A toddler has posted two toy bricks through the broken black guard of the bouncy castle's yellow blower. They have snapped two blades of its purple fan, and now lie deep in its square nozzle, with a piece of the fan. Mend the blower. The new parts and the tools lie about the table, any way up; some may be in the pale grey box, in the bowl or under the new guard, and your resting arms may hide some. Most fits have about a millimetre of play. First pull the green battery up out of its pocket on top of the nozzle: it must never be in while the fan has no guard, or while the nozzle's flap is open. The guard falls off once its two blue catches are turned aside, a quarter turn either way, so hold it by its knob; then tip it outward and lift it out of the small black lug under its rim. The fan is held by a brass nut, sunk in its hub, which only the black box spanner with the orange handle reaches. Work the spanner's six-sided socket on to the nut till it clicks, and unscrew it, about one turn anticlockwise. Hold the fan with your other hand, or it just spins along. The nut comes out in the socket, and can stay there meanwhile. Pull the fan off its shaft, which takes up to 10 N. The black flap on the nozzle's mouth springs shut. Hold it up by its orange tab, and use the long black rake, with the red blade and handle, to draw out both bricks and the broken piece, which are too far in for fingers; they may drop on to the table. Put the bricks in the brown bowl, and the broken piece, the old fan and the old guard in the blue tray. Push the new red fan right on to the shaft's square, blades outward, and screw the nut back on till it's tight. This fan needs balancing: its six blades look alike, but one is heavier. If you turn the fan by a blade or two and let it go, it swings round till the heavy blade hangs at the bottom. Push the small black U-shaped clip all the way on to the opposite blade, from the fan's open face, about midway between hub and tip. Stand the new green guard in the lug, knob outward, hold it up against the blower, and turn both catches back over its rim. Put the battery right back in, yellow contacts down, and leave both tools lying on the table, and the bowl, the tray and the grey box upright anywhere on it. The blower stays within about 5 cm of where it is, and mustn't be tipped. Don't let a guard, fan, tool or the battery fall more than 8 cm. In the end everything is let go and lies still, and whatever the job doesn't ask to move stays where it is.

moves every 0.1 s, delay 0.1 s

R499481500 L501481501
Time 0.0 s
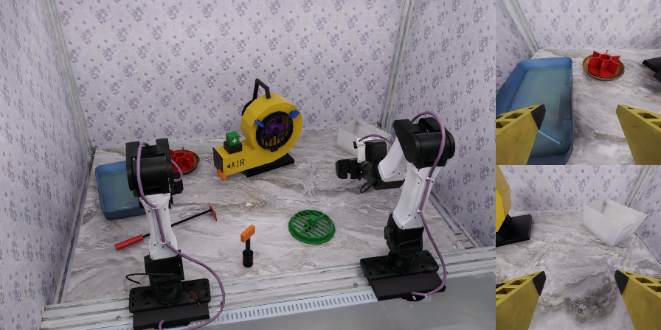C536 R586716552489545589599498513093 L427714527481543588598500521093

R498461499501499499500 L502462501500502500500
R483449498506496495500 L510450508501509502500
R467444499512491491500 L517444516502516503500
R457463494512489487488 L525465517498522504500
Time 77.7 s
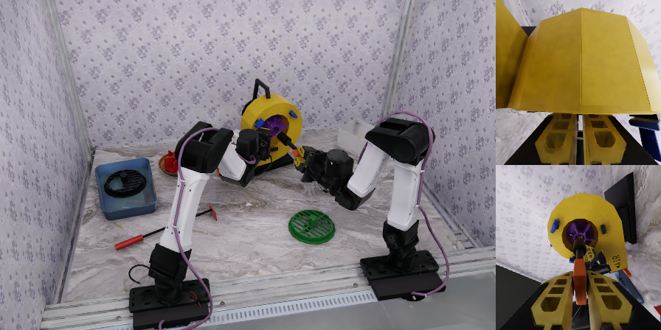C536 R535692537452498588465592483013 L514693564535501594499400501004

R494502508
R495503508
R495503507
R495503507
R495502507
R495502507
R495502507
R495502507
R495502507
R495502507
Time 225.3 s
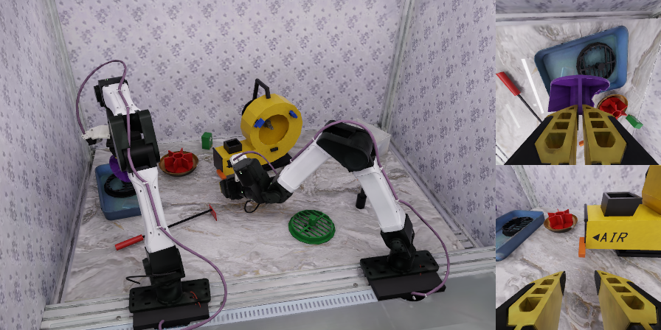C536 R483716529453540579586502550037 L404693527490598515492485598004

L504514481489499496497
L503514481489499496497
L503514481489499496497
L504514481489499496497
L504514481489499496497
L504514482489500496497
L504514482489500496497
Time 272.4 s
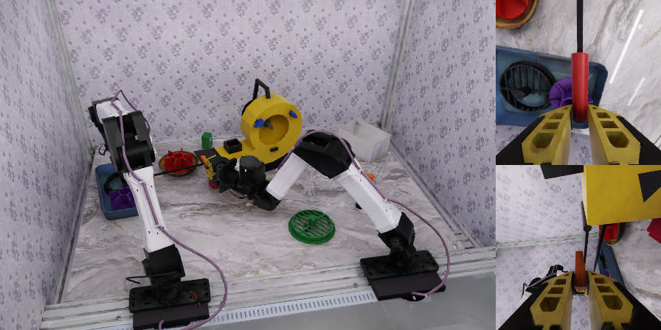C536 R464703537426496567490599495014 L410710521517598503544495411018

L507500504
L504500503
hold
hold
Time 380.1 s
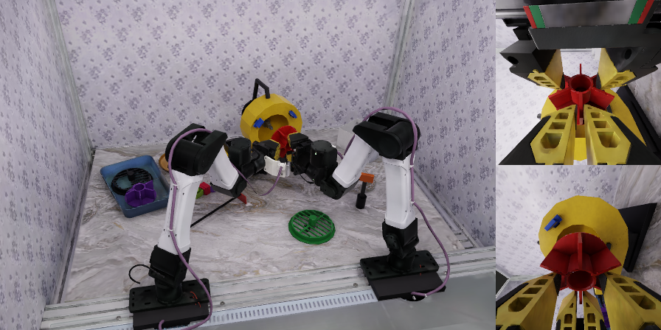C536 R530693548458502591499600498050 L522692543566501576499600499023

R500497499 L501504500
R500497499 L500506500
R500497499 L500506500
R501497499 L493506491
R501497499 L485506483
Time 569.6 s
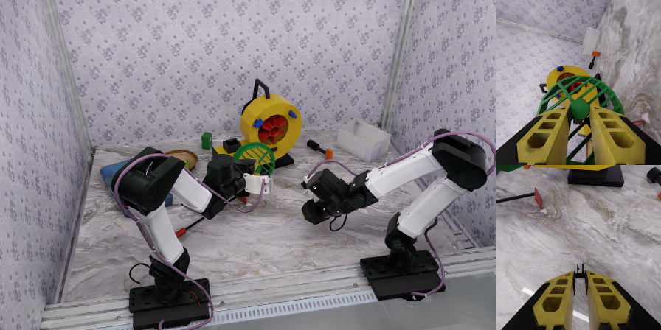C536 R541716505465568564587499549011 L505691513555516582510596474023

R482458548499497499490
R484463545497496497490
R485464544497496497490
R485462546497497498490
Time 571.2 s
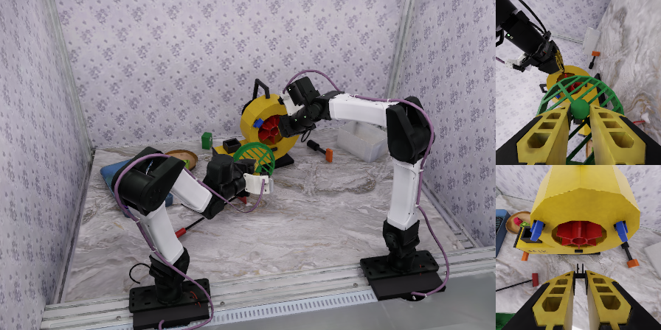C536 R527683553468569565589498546011 L505691513555516582510596474023

R492499510
R492500510
R493500507
R495501504
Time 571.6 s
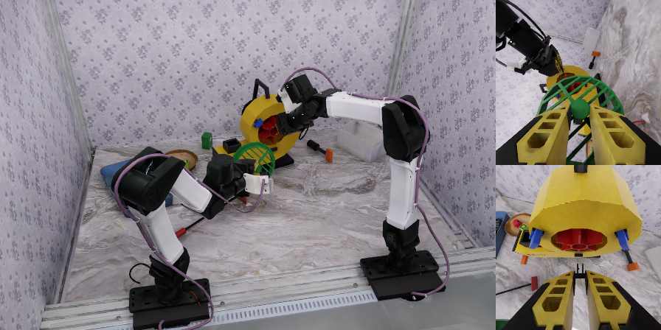C536 R526683555468569565589498546011 L505691513555516582510596474023

R495501502
R495501502
R495501502
R495501502
R495500502
R495501502
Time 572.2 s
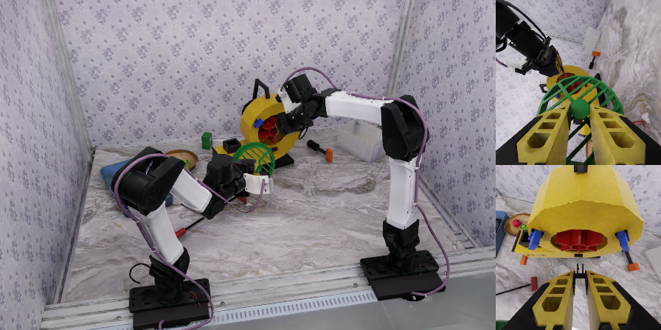C536 R525683555468569565589498546011 L505691513555516582510596474023

R496501502
R497501501
R497500501
R497500501
R497500501
R497500501
R497500501
R498500501
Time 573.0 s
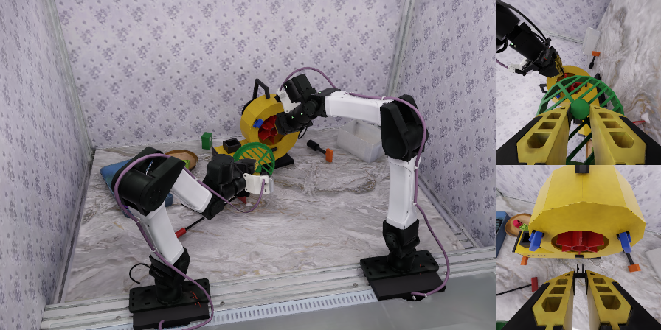C536 R525683556468569564589499546011 L505691513555516582510596474023

hold
hold
R497501505501501500490
R496501509
R495501512
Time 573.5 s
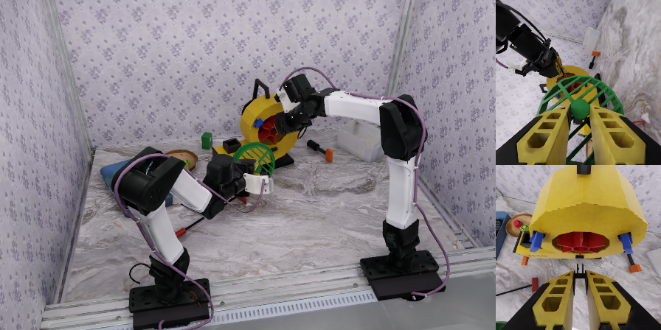C536 R524683556467569564589499546011 L505691513555516582510596474023

R496500512
R497499511
R498499509501502501490
R497500509
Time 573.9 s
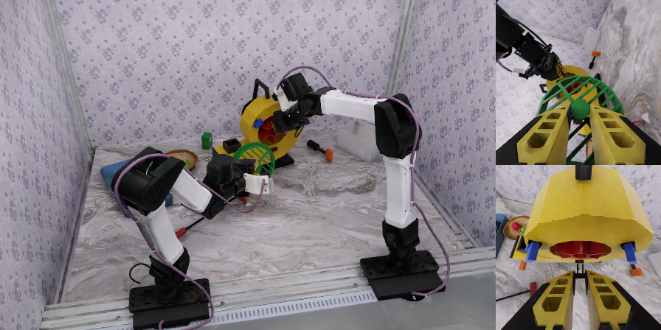C536 R523683560468569565589499546011 L505691513555516582510596474023

R497501509
R498500508
R500500505
R500499502
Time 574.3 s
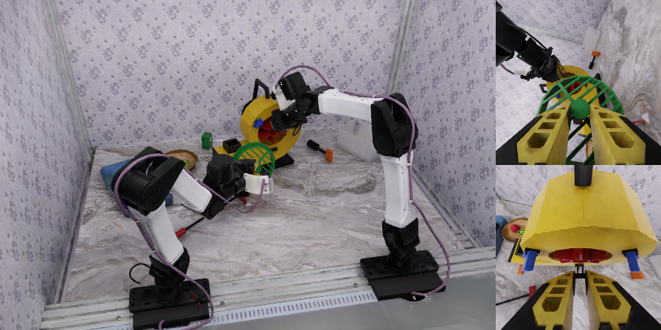C536 R522684562468569565589499545011 L505691513555516582510596474023

R500499502
hold
hold
hold
hold
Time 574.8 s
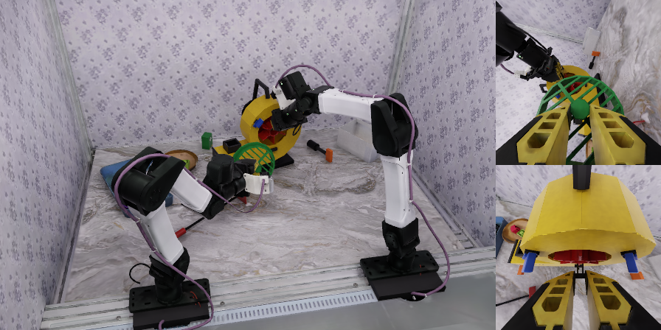C536 R522684562468569565589499545011 L505691513555516582510596474023

R500500502
R499500504
R498500505
R498500505
R499501503
hold
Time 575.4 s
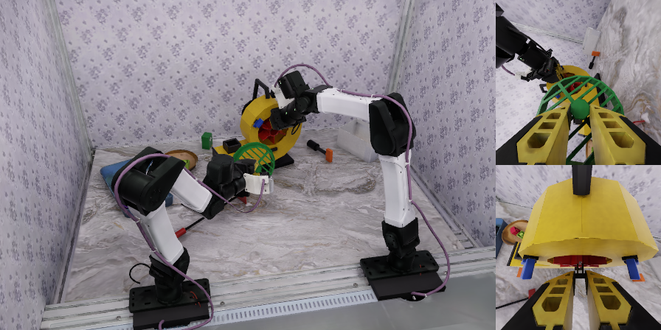C536 R521683564468568566589499545011 L505691513555516582510596474023

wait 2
R500500501501501500490
R499500503
R498501505
R498500506
R498499507
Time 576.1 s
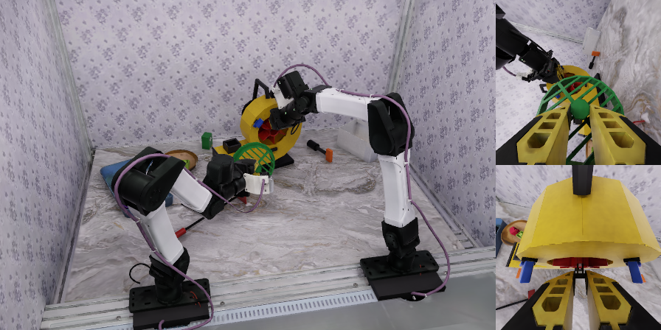C536 R521684565468569565589499545011 L505691513555516582510596474023

R498498507
R498498507
R498498507
R499499506
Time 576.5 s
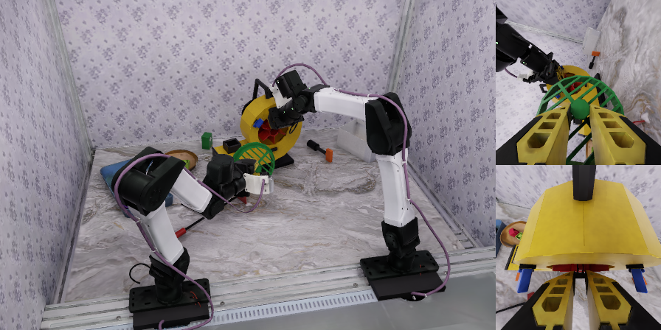C536 R520684566468568566589499545011 L505691513555516582510596474023

R500499504
R500499502
R500499502
R500499502
R500499502
R500499502
R500499502
R500499502
R500499502
R500499502
R500499502
R500499502
R500499502
R500499502
R500499502
R500499502
R500499502
R500499502
R500499502
R500499502
R500499502
R500499502
R500499502
R500499502
R499499503501501501490
R499499504
R499499504
R499499504
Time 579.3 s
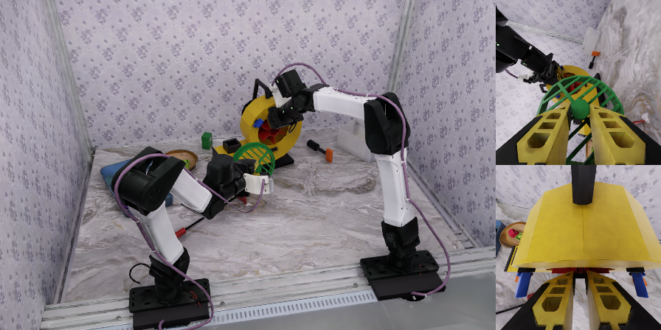C536 R520684567468569565590499545011 L505691513555517582509596474023

R499499503
R499499503
R499499504
R499499503
R499499504
R499499504
R499499504502501501514
R499499503502501501509
R499499503502501501507
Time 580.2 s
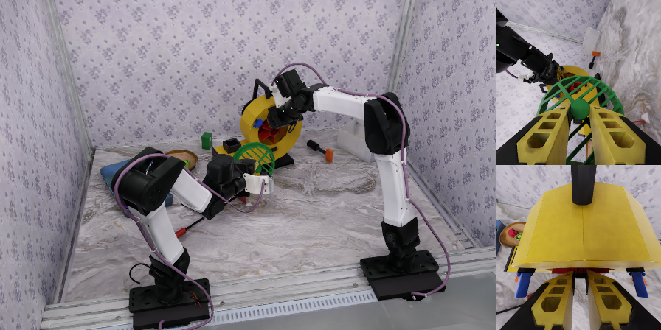C536 R520684568469568566590499544021 L505691513555517582509596474023

hold
R499498498
R499498497
R499498497
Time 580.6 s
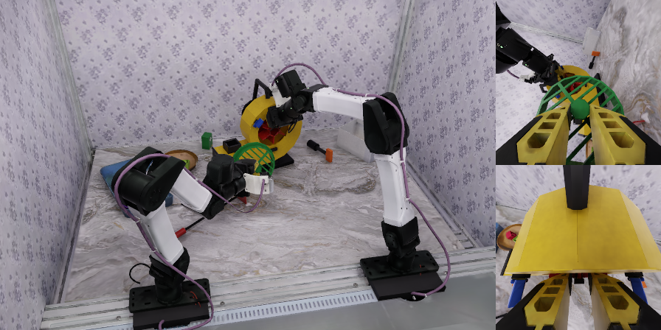C536 R520684568469568567590498543020 L505691513555517582509596474023

R502490491
R505482484
R508474478
R511466471
R520460465506497500500
R529459462511494499500
R535469465516492497507
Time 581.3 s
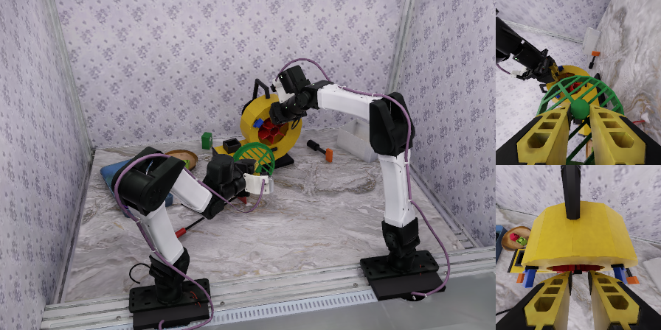C536 R525676563469565569590497544020 L505691513555517582509596474023

R530475473521489497507
R529480484524489496500
R528481488526489496500
R521479491525489497500 L511499511505499502490
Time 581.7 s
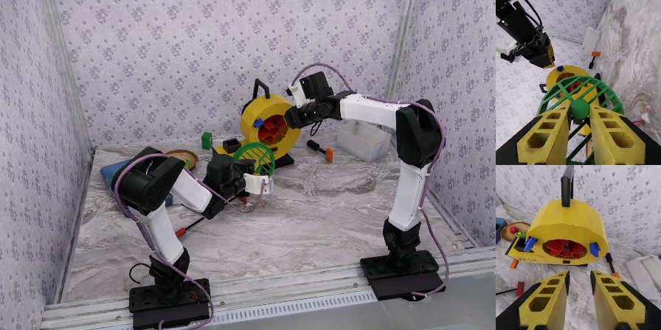C536 R536674557467554577586484548026 L505691513555517582509596474023

R515477492524489497500 L521499521510498504490
R511476492522489498500 L530493532515496505490
R505480491517491499500 L525476528518497501490
R506484491516491498500 L525461531523496498490
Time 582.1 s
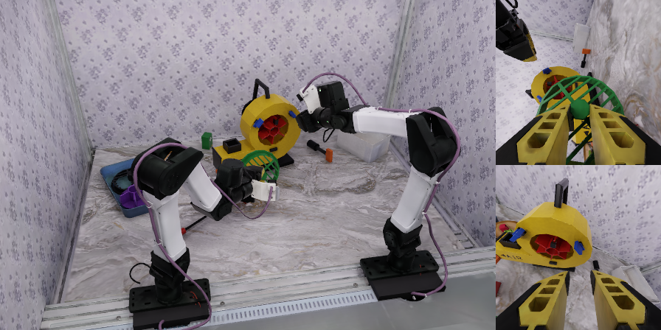C536 R543672557465541584583472548026 L511701518553522582499597475023

R507486491517492497500 L526460533524495498490
R511489490518492496500 L532467536524495500490
R508488490515493498500 L524471527520496499490
R507485491516493498500 L522471526520496500490
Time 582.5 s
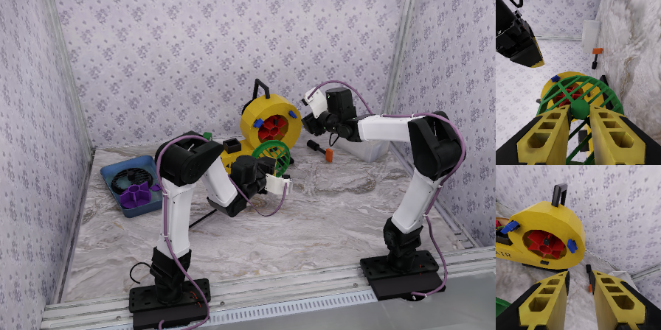C536 R547673557464533587580462547026 L520698528551510585496599491023

R507485491517492497500 L524471529521495500490
R510488491518492496500 L531472533522495501490
R506489490515493497500 L524475525518496500490
R505488491517493497500 L514477524516497500490
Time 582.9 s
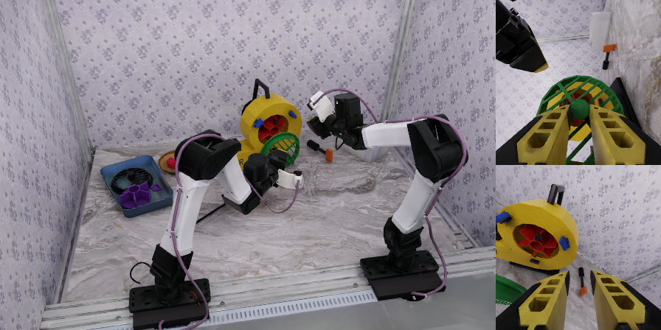C536 R551674558464524590577453544026 L529696537549500587491599505023

R505486490518493496500 L506478525514497499490
R507489491517493496500 L505480527513497498490
R505490491515493496500 L502483523510498498490
R502490491514493497500 L497485520508499497490
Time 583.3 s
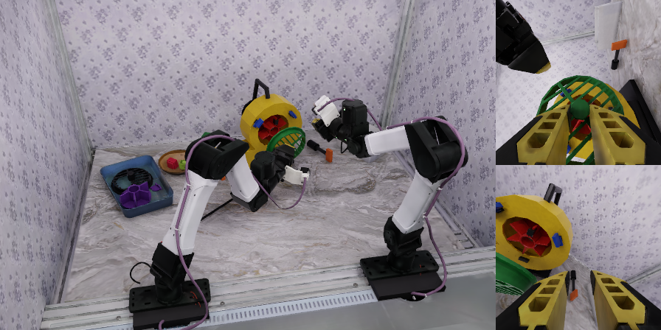C536 R555672559463514592574445538026 L532695543547494588489598513023

R501493490513493496500 L495485517507499497490
R501498490511494496500 L496486515506500497490
R500501491509494496500 L498486513506501497490
R499504491508494496500 L499486512505502497490
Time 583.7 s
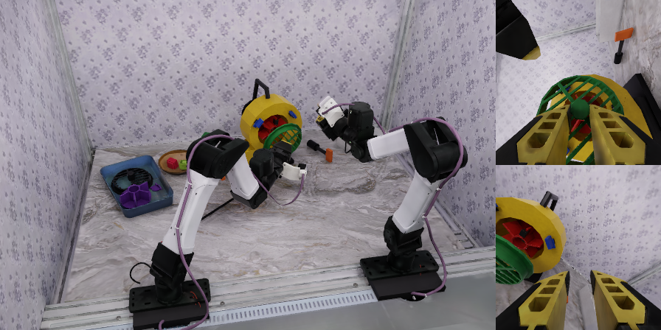C536 R557670559462505592572439533026 L529694547544492589488598514023

R499505491507494496500 L500487511505503497490
R500505491507494496500 L500489511504503497490
R498505491505494497500 L501490509504503497490
R496504490503495498500 L503491506504503498490
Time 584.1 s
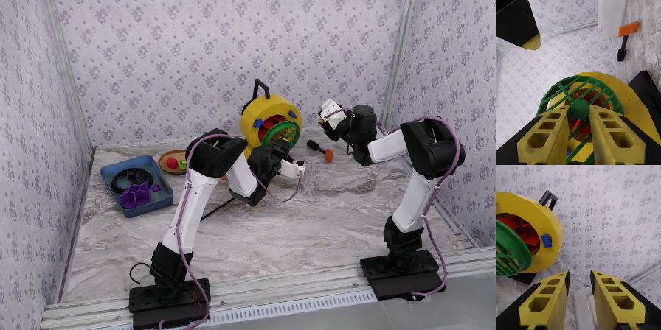C536 R559670560461500592570435530026 L528693549544491589489598515023

R494504489502495499500 L504491504504503498490
R494506489501495499500 L504490504504502497490
R494507490500495499500 L503490504504502497490
R494509490499495499500 L503490504504502497490
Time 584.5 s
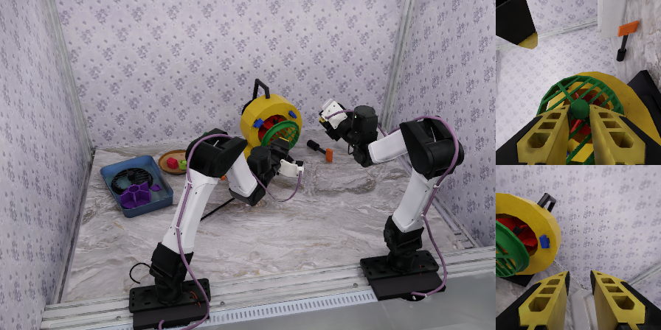C536 R559669560460497592570434528026 L528694549545491589488598515023

R494509490499496498500 L503489504504502497490
R494509490499496498500 L503489504504502497490
R495509490499496498500 L503489504504502497490
R495509490499496499500 L503489504504502497490
R495509490499496499500 L503489504504502497490
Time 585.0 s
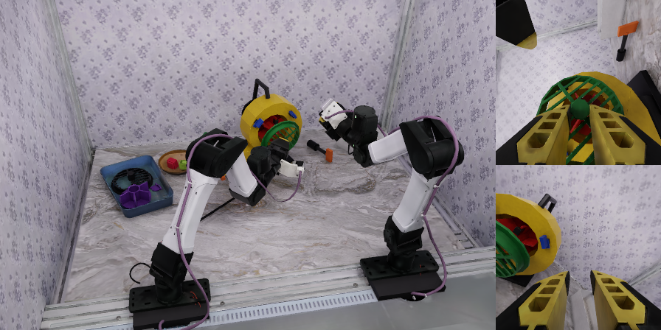C536 R559669560460497592570434528026 L528694550545491589489598516023

R495509490499496499500 L502490503504502498490
R495510490498496499500 L501492501503501498490
R495510490498496499500 L501495500
R494510490498496499500 L501497500
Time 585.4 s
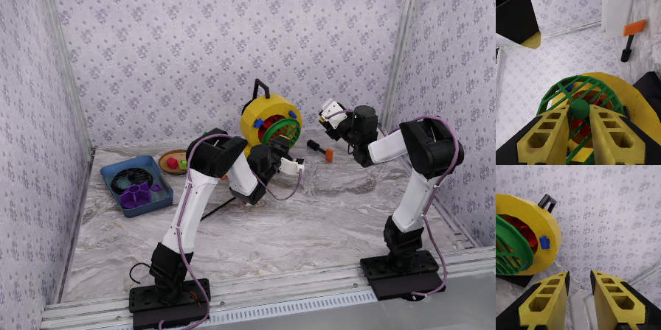C536 R559669560460497592570434528026 L528692551546488588490598518023

R495510490498496499500 L501497500
R495510490498496499500 L501498500
R495510490498496499500 L501497500
R494510490498496499500 L501497500
R495510490498496499500 L501497500
R495507491499496499500 L501497500
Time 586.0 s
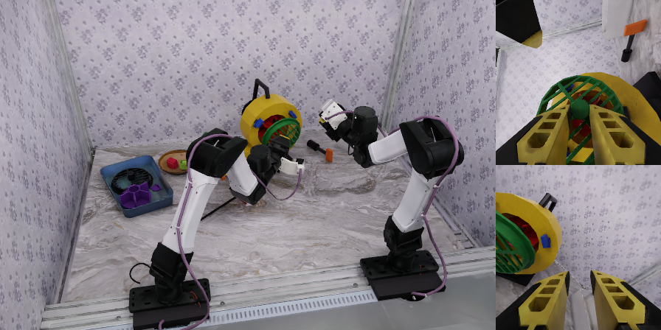C536 R559670559460498592569434529026 L528692551546488588490598518023

R495504492500496499500 L501497499
R495504492500496499500 L501498499
R495504492500497499500
R496504493500497499500
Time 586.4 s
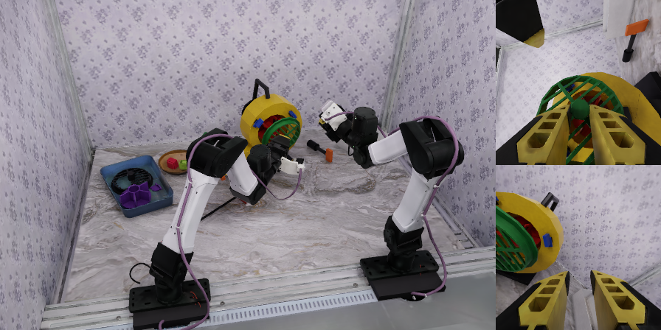C536 R559670559459498591569434530026 L528691551546487588491598519023

R496504493500497499500
R496504493500497499500
R496504493500497499500 L499500503
R496504493500497499500 L496500506
R496502494 L494501509
R497498495 L492501512
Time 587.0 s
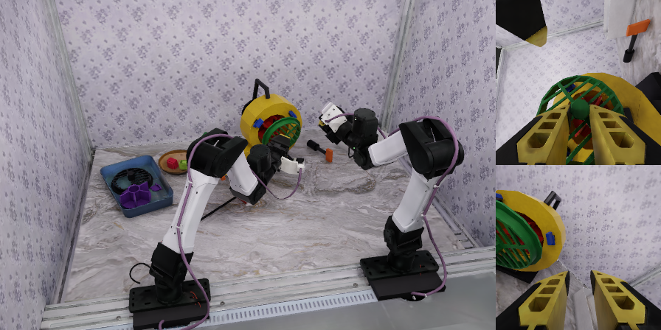C536 R558672558458500591568434531026 L528691552546487588491598519023

R497496496 L492502512500499499490
R498496497 L493502511
R498496497 L494503510
R499495497 L494502509
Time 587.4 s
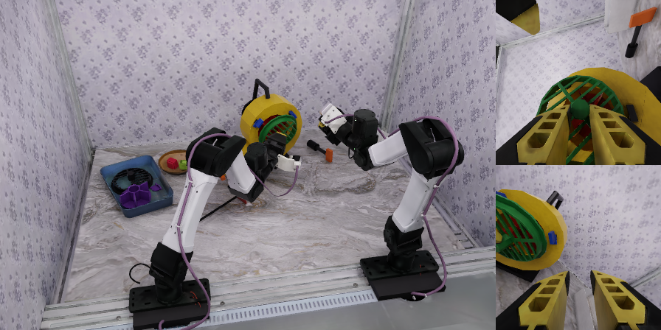C536 R558673558458500591568433532026 L526692555545486588491598520023

R498495497 L495501508
R499496497 L495501507500500499490
R499496497 L495502508
R499496497 L493502509
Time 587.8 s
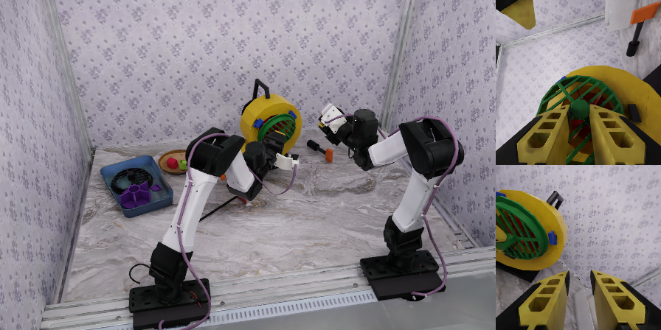C536 R558673558458500591567433532026 L525692557546485587491597521023

R498495497 L492501508
R498495497 L490500507499497498490
R499495498 L490500507499496498490
R500495498 L490500507499496498490
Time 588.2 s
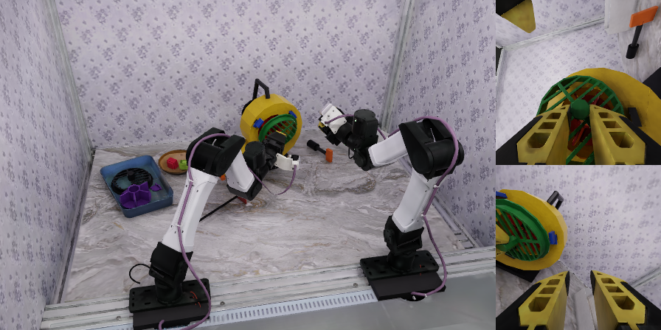C536 R558673558457500590567433532026 L526692557548485586492597521023

R500495498 L490500507499496498490
R499495498 L490500506499496499490
R499495498 L490500506499496498490
R500495498 L490500506499496498490
R500495498 L490500506499496499490
R499495498 L490500506499496499490
R499495498 L490500506499496499490
R499495498 L490500506499496498490
R500495498 L490500506499496499490
R500495498 L490500506499497499490
R500495498 L490500506499496499490
R499495498 L490500506499496499490
R499495498 L490500506499496499490
R499495498 L490500506499496499490
R500495498 L490500506499496499490
R500495498 L491500506499496499490
R500495498 L491500506499497499490
R500495498 L491500505499497499490
R500495498 L491500505500496500490
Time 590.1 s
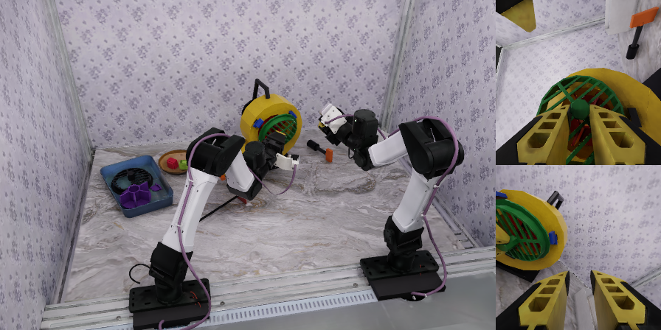C536 R558673558457500590567433532026 L526692557548485586493598521022

R500495498 L492500505500496500490
R500495498 L492500505500496500490
R494498499 L491502505500496500490
R488501500 L491503506499496500490
R483504501500500501500 L490504506499496499490
R481509503 L490506506499496499490
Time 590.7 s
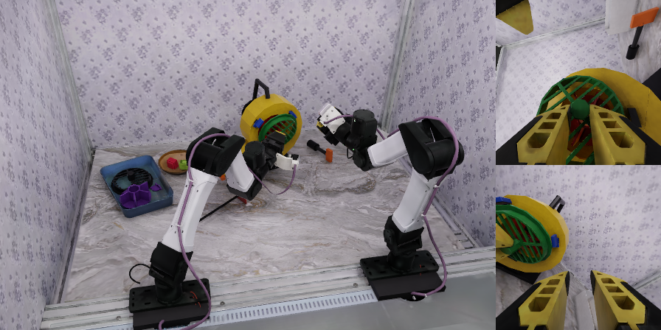C536 R556672557455499590567433532026 L526692557548485586493598521022

R483512506498502500500 L490507506499496499490
R484510508499503500500 L489508507499496499490
R485507509500503500500 L492507505499496499490
R484503509501503501500 L492508505499496500490
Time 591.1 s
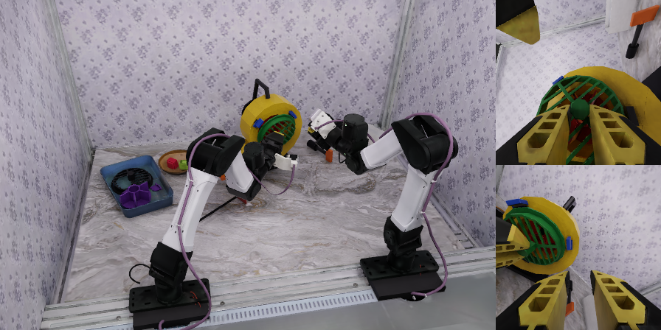C536 R548678556453503588565433537026 L525693558547484587495598521022

R484499510501503501500 L492508505498496500490
R485495510502503502500 L492508505498496500490
R488493510503503502500 L492508505498496501490
R493493510502504502500 L492507507496496500490
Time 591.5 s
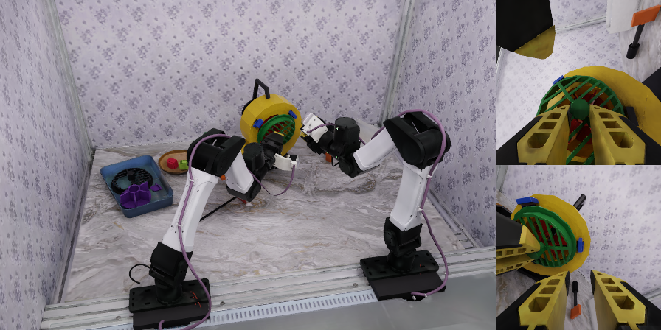C536 R543681557453504588564433538026 L525693558547484587495598521022

R497492509502504502500 L491506508493496499490
R499491509502504502500 L491506509491496498490
R499491508502503502500 L491505510489496498490
R498492508502502501500 L491504510488497498490
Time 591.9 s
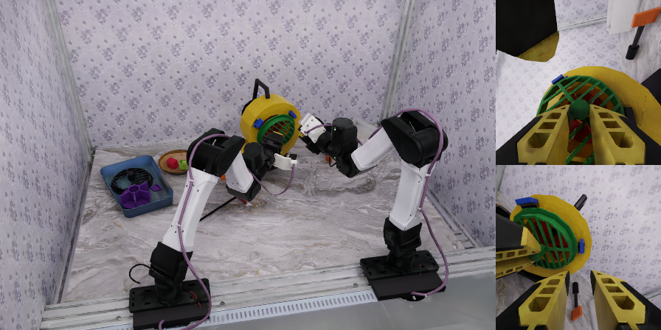C536 R543681557454503589565433537026 L525694559547486587498598517022

R498492508502502501500 L491500509488496498490
R498492508502502501500 L491500509487497498490
R498492508502502501500 L491500509487497498490
R498492508502502501500 L491500509487497498490
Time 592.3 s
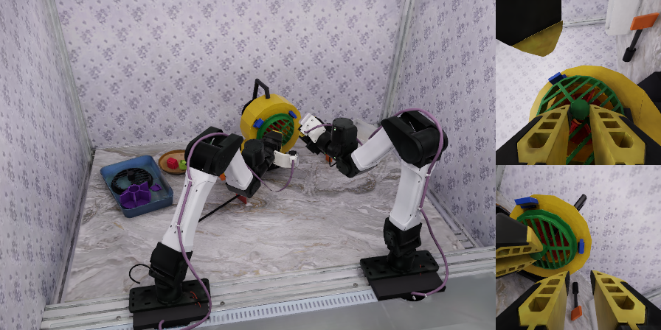C536 R543681557454503589565433536026 L524693560546490588503599510022

R498493508502502501500 L491500509487497498490
R499494506 L492500507489497500490
R500497503 L492501506491497500490
R500499502 L492501506492496500490
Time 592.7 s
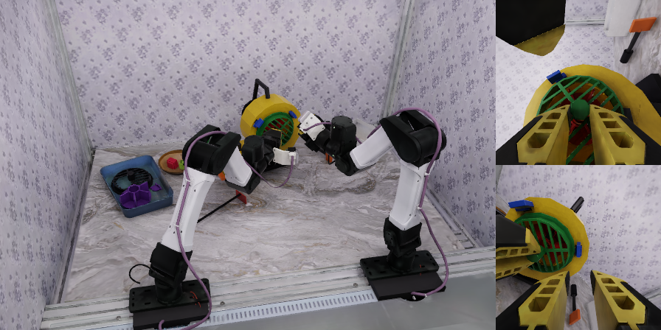C536 R542679559454502589566433535026 L524693560547493588504600505022

R500499502 L492501506492496500490
R500499502 L492501506492496500490
R499499502 L492501506492496500490
R499499502 L492501506492496500490
R499499501 L492501506492496500490
L492501506493496500490
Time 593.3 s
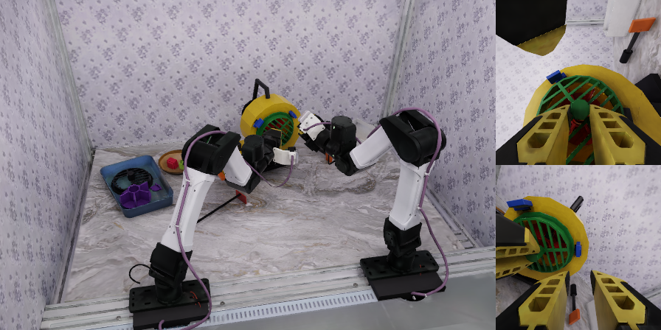C536 R543679559455502589566433535026 L524693560547494588504600505022

L492501506493496500490
L492501506493496500490
L492501506493496500490
L492501506493496500490
L492501506493496500490
L492501506493496500490
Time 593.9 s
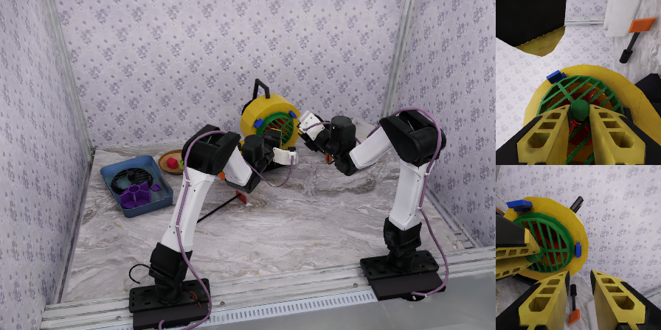C536 R542679559455501589566433534026 L524693560547494588504600505022

L492501506493496500490
L492501506493496500490
L491500508491496500490
L490500509489495500490
L490500509489495499490
L490500509490495499490
L491500509492495499490
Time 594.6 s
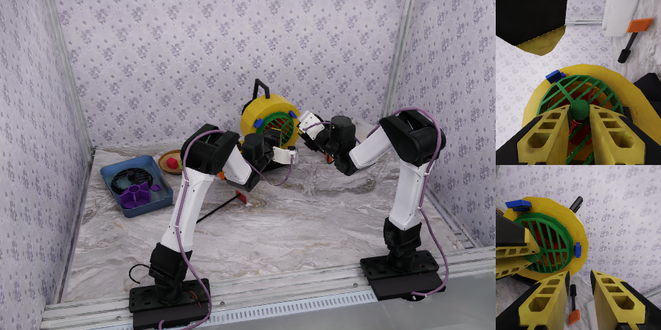C536 R542679559455501590566433534026 L524693561547496588503600503022

L491500509492495499490
L491500509492495499490
L491500509492495499490
L491500509492495499490
L491500509492495499490
L491500509492494499490
L491500509492493499490
L491500508492493499490
L491500509492493499490
L491500509492493499490
L491500509492493499490
L491500509492493499490
L491500509493493499490
L491500509493493499490
L491500509493493499490
R496499510 L490500508493493499490
R492499518 L490500508493493499490
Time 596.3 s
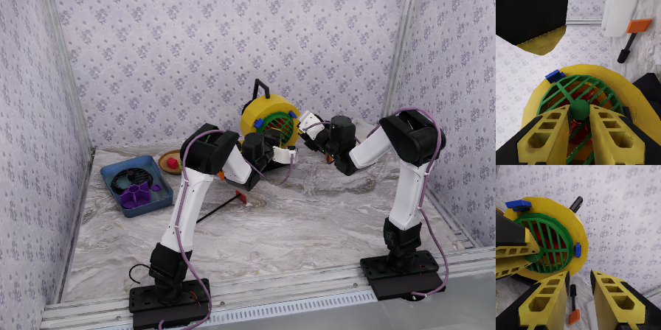C536 R542679559455501590566433534026 L524693561547497588503600502022

R492499519 L490500507493493499490
R493502517500501500500 L490500507493493499490
R495503514 L490500508493493499490
R496504513 L490500508493493499490
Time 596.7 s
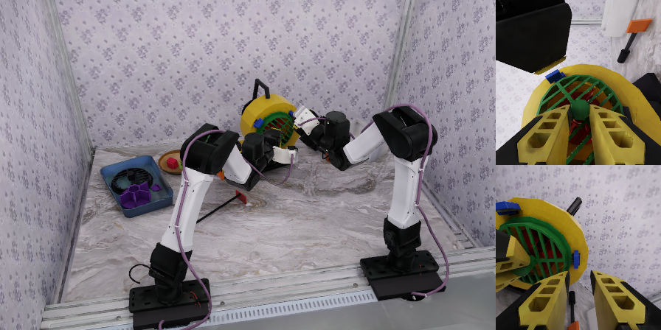C536 R538678566455500589567433533026 L524693561547497588503600502022

R498502511 L490500508493493499490
R499501510 L490500507493493499490
R499503509 L490500507493493499490
R498504509 L490500508493493499490
